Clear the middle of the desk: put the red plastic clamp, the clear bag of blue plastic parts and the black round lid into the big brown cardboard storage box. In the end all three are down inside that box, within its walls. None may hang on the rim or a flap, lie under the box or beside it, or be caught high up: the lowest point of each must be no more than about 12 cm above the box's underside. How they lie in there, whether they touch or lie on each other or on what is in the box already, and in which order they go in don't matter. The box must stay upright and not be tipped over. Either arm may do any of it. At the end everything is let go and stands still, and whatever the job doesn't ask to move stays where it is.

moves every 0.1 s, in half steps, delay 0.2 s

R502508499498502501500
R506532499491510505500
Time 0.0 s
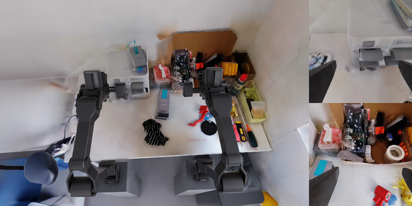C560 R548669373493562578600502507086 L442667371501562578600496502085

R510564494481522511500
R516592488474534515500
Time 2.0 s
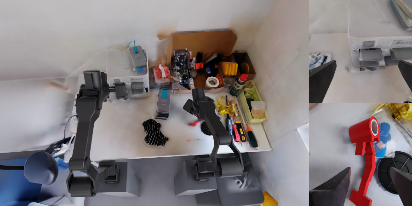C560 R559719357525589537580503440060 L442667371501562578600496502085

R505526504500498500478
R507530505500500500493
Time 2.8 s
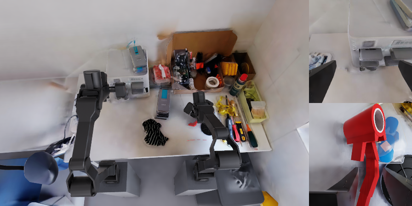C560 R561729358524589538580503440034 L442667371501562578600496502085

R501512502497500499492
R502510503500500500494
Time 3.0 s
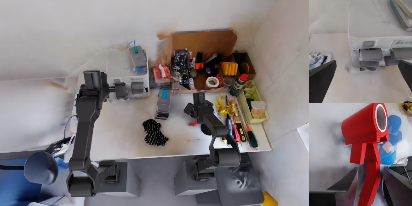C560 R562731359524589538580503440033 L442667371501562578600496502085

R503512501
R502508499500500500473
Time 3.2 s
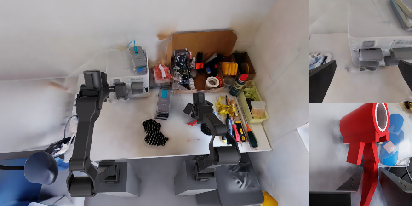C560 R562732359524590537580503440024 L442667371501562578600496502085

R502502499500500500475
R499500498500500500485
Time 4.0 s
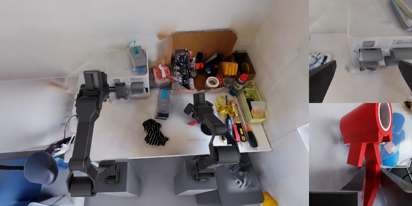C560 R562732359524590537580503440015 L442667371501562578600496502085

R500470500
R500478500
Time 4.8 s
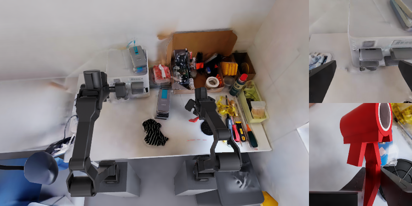C560 R562721359524590537580503440015 L442667371501562578600496502085

R500490500
hold
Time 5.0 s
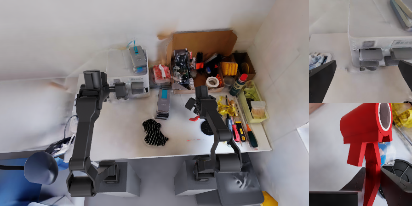C560 R562718360524590537580503440015 L442667371501562578600496502085

hold
hold
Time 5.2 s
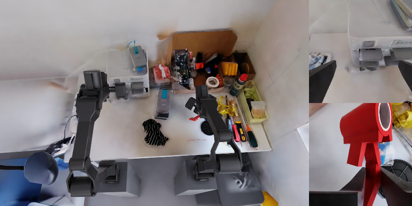C560 R562718359524589537580503440015 L442667371501562578600496502085

hold
R500496504
R499492519
R499484539503498501490
R500476557503496501490
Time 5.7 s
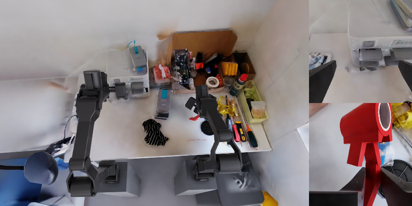C560 R562717360524589537580503440015 L442667371501562578600496502085

R499472572504496502490
R500470585505494501490
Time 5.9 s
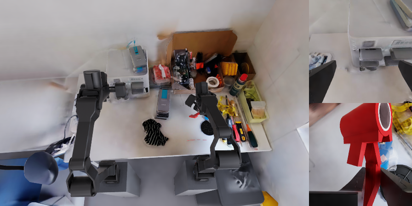C560 R562716365524589538581504441015 L442667371501562578600496502085

R501472594505494501490
R504474599504494502490
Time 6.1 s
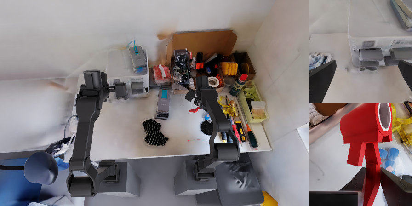C560 R562713372522589540582505443015 L442667371501562578600496502085

R504476604506494503490
R506482603506492503490
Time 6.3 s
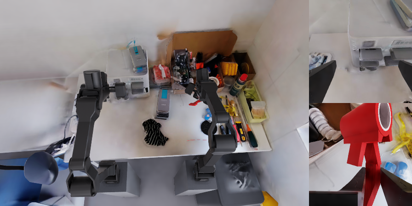C560 R562710382521588542583506445015 L442667371501562578600496502085

R506488600505492501490
R508492595505492501490
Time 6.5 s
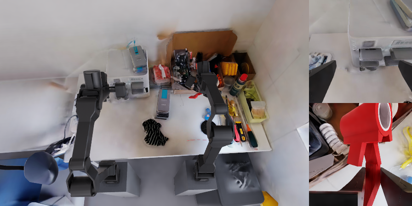C560 R562708392519588544584509446015 L442667371501562578600496502085

R508498587505494501490
R510500577505494501490
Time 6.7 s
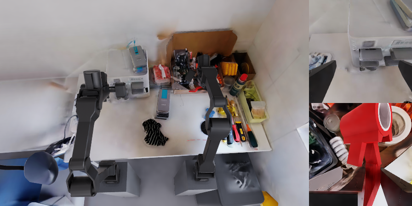C560 R563708402517587546585510449015 L442667371501562578600496502085

R509504564504496500490
R506504552504496500490
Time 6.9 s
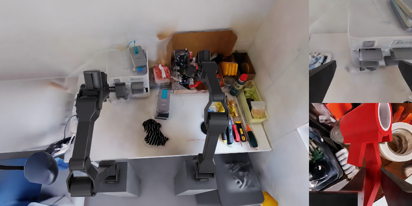C560 R564708411516586548586512451015 L442667371501562578600496502085

R504504539
R501504522
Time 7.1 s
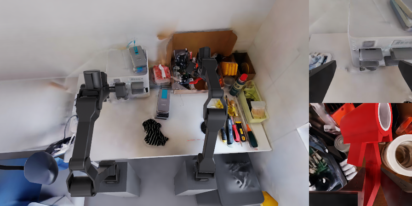C560 R564709417515586549587512452015 L442667371501562578600496502085

R502500508
hold
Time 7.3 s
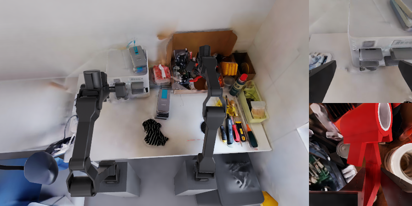C560 R565709420515585550587513453015 L442667371501562578600496502085

hold
hold
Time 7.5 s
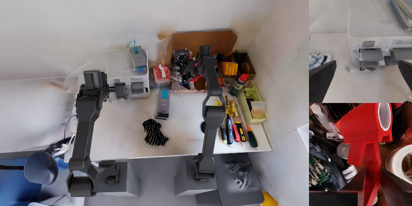C560 R565709421514585550587513453015 L442667371501562578600496502085

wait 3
R500512500497498502490
R499524498492498502490
R496532498489500501490
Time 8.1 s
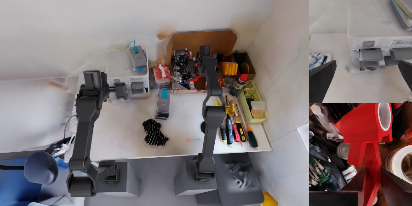C560 R565709421514586550587513453015 L442667371501562578600496502085

R496528498491500500490
R497526499491500500490
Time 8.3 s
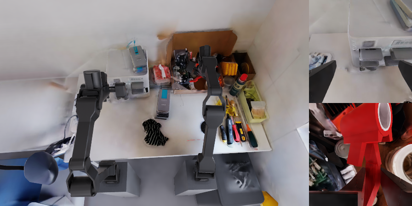C560 R565712420513587547588512453015 L442667371501562578600496502085

R499528498489500501490
R498530497489500501490
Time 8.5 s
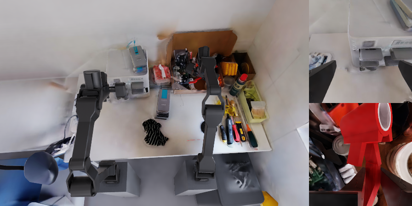C560 R564715420513589544588511453015 L442667371501562578600496502085

R498526497491500500490
R499526498489500501490
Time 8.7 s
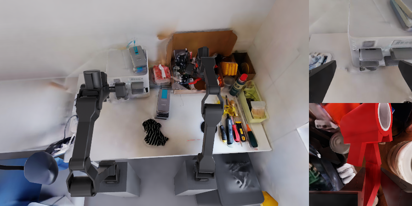C560 R564718420513590541588509453015 L442667371501562578600496502085

R497528499489500501490
R496530498489500501490
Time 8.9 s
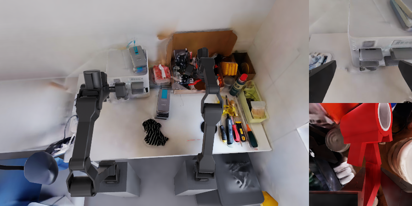C560 R565720420513592538588508452015 L442667371501562578600496502085

R498526497491500500490
R499512498496500500515
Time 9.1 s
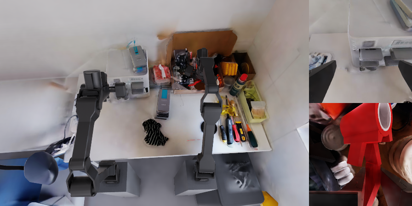C560 R564723419512593535588506452015 L442667371501562578600496502085

R499504498498500501515
R500502500500500500514
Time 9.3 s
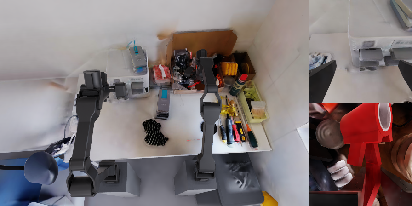C560 R564725419512594532588505452015 L442667371501562578600496502085

hold
hold
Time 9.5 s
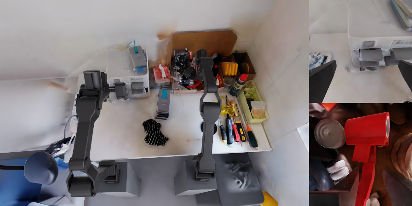C560 R564726419512594532588505452031 L442667371501562578600496502085

hold
hold
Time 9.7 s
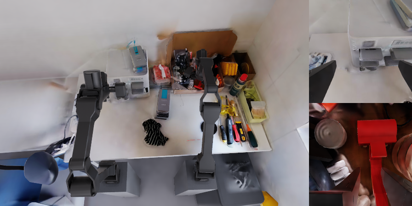C560 R564726419512594532588505452028 L442667371501562578600496502085

hold
R499488498
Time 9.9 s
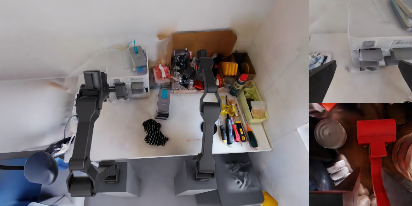C560 R564726419512594532588505452028 L442667371501562578600496502085

R497476495502500499500
R497476495
R495474496504500500500
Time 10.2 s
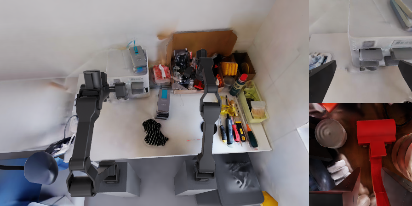C560 R564724419512594532588505452028 L442667371501562578600496502085

R497474495
R497476495504500500500
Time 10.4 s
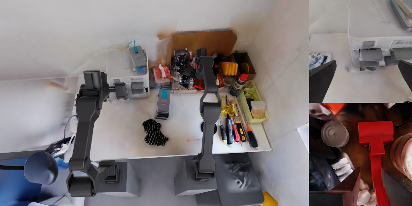C560 R563722418512594533588506452028 L442667371501562578600496502085

R500474496
R498474492503502501500
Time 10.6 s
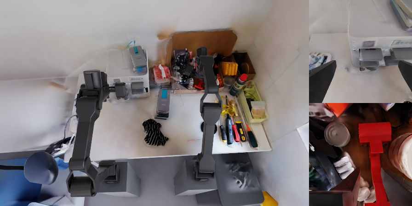C560 R563719418512593534588506452028 L442667371501562578600496502085

R497476495
R497476495503500498509
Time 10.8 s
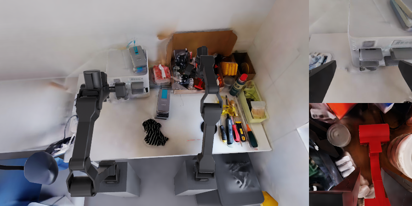C560 R563717417512593535588507452028 L442667371501562578600496502085

R497474495503500498509
R497476495503500498505
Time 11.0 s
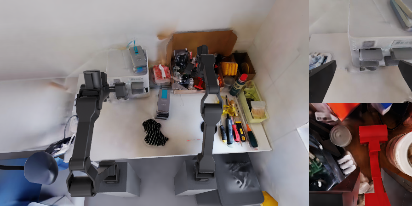C560 R563714417512592536587508452030 L442667371501562578600496502085

R498474497504500500519
R497474495503500501519
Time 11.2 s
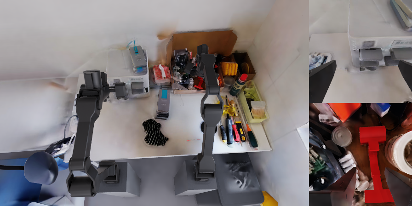C560 R563712417513592538587508452038 L442667371501562578600496502085

R499478494503500501511
R499476494504500500518
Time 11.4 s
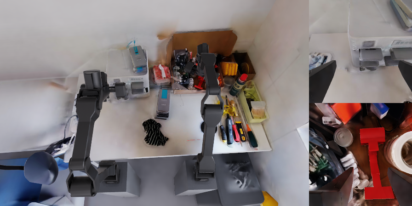C560 R562709416513591539587508452053 L442667371501562578600496502085

R497474495504500500520
R497476495502500499511
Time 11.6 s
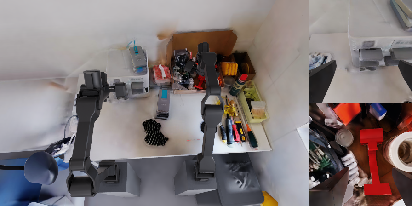C560 R562707415513591540587508452063 L442667371501562578600496502085

R499486498
R499496498
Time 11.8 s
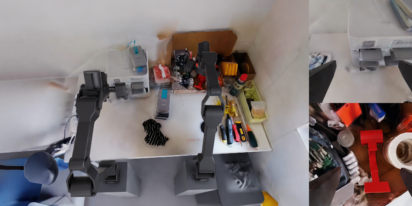C560 R562704415513590541588509453080 L442667371501562578600496502085

hold
hold
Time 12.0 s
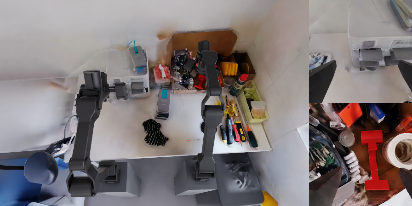C560 R562703415513590541588509453078 L442667371501562578600496502085

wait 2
R502502499
R506504490
R515506478497496499500
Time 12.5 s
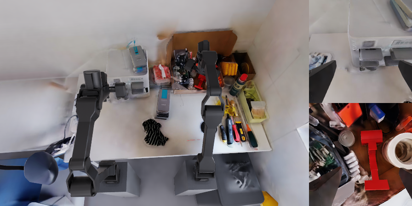C560 R562703415513590541588509453078 L442667371501562578600496502085

R522510467495494499500
R525514458493492499500
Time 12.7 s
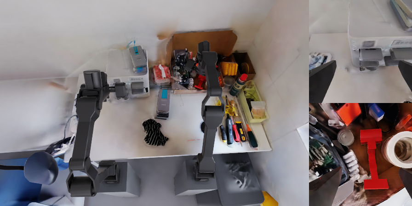C560 R562704413513591541588509453078 L442667371501562578600496502085

R527518446493490499500
R526522437493488499500
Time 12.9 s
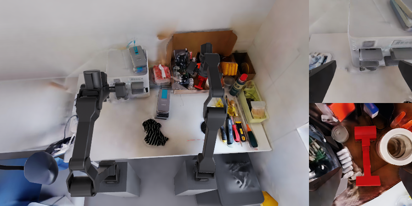C560 R565705410512591539589507455078 L442667371501562578600496502085

R527528427493488499500
R526532421491488500500
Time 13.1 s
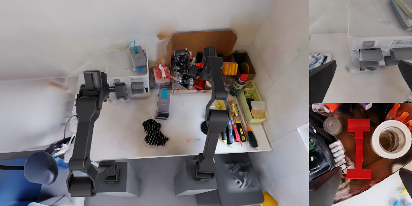C560 R568706404511592537590506457078 L442667371501562578600496502085

R522534414491488500500
R519538411491488500500
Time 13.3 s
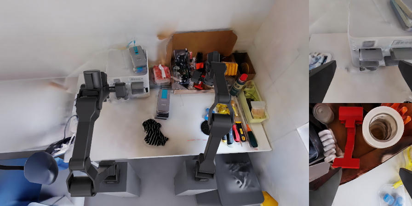C560 R570709396510593535592505461078 L442667371501562578600496502085

R514540411493490499500
R511540413494490501500
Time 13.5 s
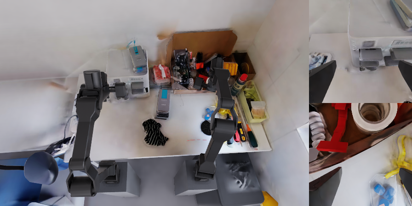C560 R573712388508594533593505464078 L442667371501562578600496502085

R505538419494490501500
R501534428494490501500
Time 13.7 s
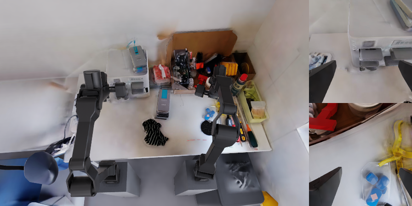C560 R574716379507595531595504468078 L442667371501562578600496502085

R499530441497492502500
R500522456
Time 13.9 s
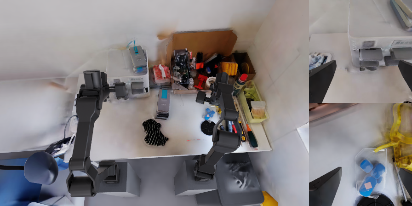C560 R574719371505596529596504471078 L442667371501562578600496502085

R500514472498498501500
R500504491
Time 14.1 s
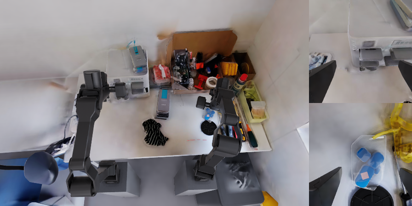C560 R574722365504596528596504473078 L442667371501562578600496502085

hold
hold
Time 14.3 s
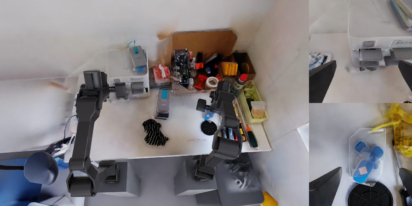C560 R574723363503596528596504473078 L442667371501562578600496502085

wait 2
R501512502500500500495
R501524502500502500495
R499532503
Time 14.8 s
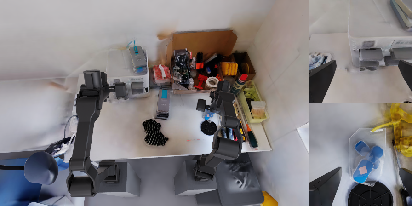C560 R574723363503596528596504473077 L442667371501562578600496502085

R501524502
R502522503500502500500
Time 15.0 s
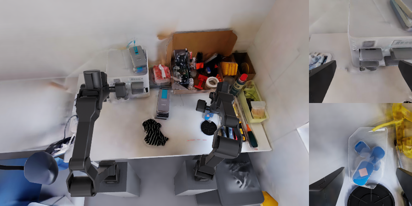C560 R574725363503596528596505473071 L442667371501562578600496502085

R502526503
R500532504
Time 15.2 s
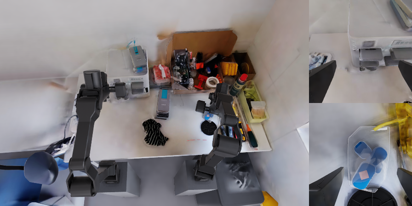C560 R574728364503596528596505473072 L442667371501562578600496502085

R501522502
R501516502
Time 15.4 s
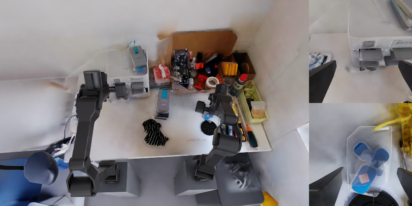C560 R574730364503596528596505472072 L442667371501562578600496502085

R501514502
R501512502
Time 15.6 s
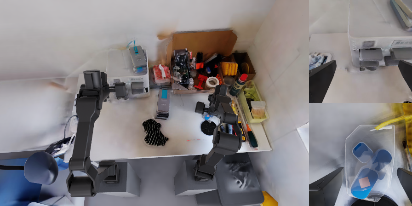C560 R574732364503596528596505472072 L442667371501562578600496502085

R500510500
R498506501500500500460
